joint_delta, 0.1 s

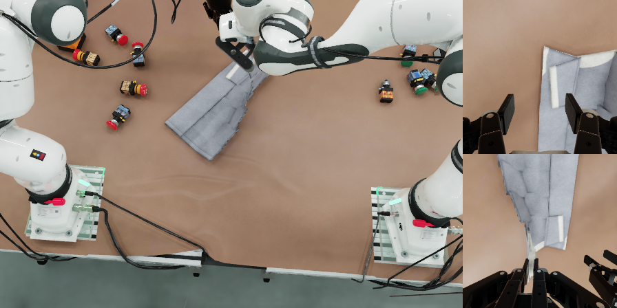R joints 35 18 24 -109 -27 125 -67, 393 -35 201, 22 -11 -97, 65 76 6, 11. L joints -15 38 -25 -92 -1 129 1, 526 62 127, -14 -22 -97, -59 -76 26, 59. Camera -303 15 1217, 35 1 -94, 6 -100 1

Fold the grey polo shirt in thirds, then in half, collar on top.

R508554486528447544515489 L485459538491541464492511
